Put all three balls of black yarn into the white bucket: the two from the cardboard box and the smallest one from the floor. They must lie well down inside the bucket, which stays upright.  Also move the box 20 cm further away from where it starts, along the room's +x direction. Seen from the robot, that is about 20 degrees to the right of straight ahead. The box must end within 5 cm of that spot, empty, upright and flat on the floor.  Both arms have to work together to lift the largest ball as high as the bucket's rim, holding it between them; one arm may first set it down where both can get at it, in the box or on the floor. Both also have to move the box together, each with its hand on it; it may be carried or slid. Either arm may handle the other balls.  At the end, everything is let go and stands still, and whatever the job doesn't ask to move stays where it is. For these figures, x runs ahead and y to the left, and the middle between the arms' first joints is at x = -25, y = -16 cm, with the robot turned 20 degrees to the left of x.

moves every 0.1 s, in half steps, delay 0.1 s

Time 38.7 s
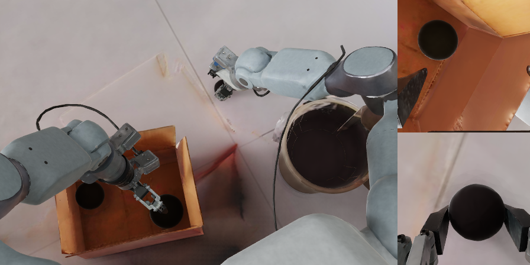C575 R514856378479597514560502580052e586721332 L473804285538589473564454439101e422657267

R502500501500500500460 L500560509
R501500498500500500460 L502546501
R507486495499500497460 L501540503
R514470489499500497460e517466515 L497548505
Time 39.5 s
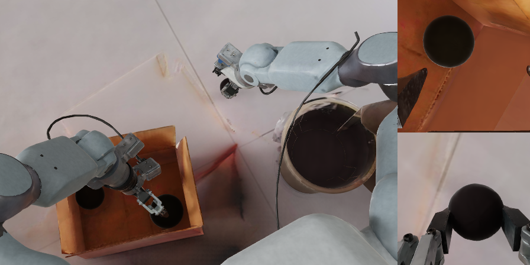C575 R519846375482597513560500580047e591711336 L473822285538589473564454439101e420675269

R515454476e522456509 L500516504
R509454482e517452511 L500514504
R514464487499498497490 L500512504
R510480489 L500508504
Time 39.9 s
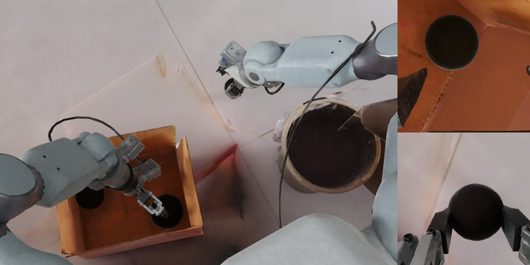C575 R522837372484598512561500580047e596703338 L473825285538589473565454439101e420678269

R505482491 L501508503e494514495
R509482491e497468510 L500510504e492516494
R508484493498500499490e490464511 L500510504
R506486497 L500508504
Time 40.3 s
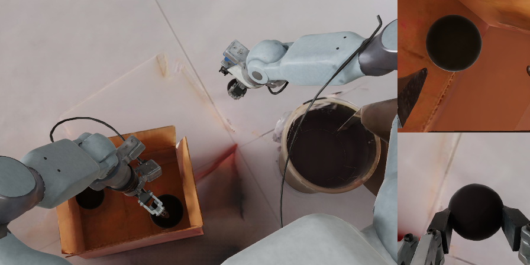C575 R524834370485598512561500579047e597699338 L473827286538589473564454439101e420680269

R504486493 L501508503
R506486492498500499490 L501508503
R510488494e489470508 L500508504
R505492496e481468510 L500504504
